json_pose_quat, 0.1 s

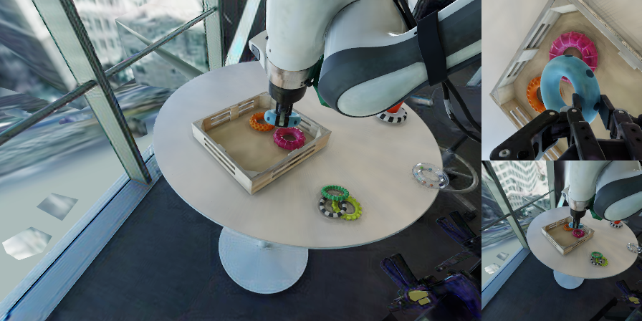R 651 203 134, 30 -28 -91, -69 60 -41, 26. Camera 290 524 479, 60 -34 -73, -48 -88 1
{"arm": {"position": [0.651, 0.203, 0.134], "rotation": [0.079, -0.403, 0.890, -0.195], "gripper": 0.026}}

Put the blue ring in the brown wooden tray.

{"arm": {"position": [0.657, 0.242, 0.116], "rotation": [0.083, -0.437, 0.879, -0.171], "gripper": 0.008}}
